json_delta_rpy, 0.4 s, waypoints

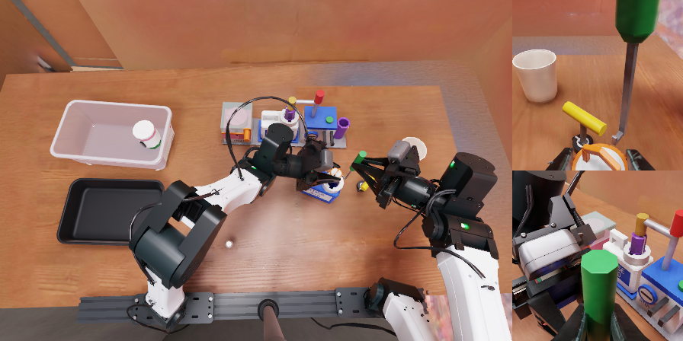R 285 -183 245, 63 72 -29, 75 -67 -2, 13. L 301 -156 150, -11 -97 -23, -99 10 2, 29. Camera 68 36 801, 35 0 -94, -3 -100 -1

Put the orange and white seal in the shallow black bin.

{"right": {"position": {"x": -4.9, "y": -1.4, "z": 48.0}, "rotation": {"roll": 0.0, "pitch": -1.0, "yaw": 0.8}, "grip": 0.00}, "left": {"position": {"x": -0.4, "y": 0.3, "z": 3.0}, "rotation": {"roll": -0.2, "pitch": -0.3, "yaw": 0.0}, "grip": 0.00}}
